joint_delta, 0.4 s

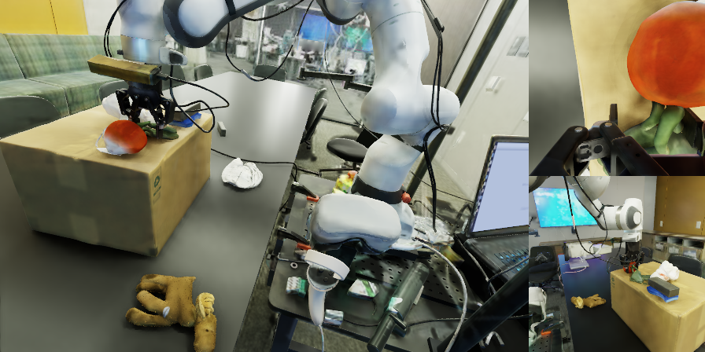R joints -48 38 70 -109 -39 119 123, 597 141 298, 0 0 -100, 100 8 0, 58. Camera 179 664 566, 17 -86 -49, -95 -28 15

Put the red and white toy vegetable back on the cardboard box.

R496494502497503501498499
